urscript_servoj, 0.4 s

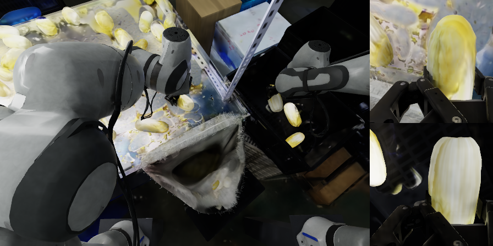R joints 6 35 -1 -114 2 149 2, 607 -314 6, 1 0 -100, -6 100 0, 56. L joints -9 19 -12 -120 7 139 105, 540 155 118, 0 0 -100, 77 -64 0, 55. Camera 132 140 830, 38 -1 -92, -2 -100 0
servoj([0.1126, 0.6182, -0.0260, -1.9857, 0.0265, 2.6029, 0.0304]) # right
rq_move(93) # right
servoj([-0.1578, 0.3392, -0.2145, -2.0992, 0.1210, 2.4224, 1.8300]) # left
rq_move(94) # left

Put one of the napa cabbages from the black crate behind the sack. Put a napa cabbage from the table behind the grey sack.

servoj([0.1521, 0.4532, -0.0172, -2.1178, 0.0107, 2.5610, 0.0447]) # right
rq_move(211) # right
servoj([-0.1025, 0.2983, -0.2674, -2.1739, 0.1297, 2.4599, 2.1283]) # left
rq_move(211) # left
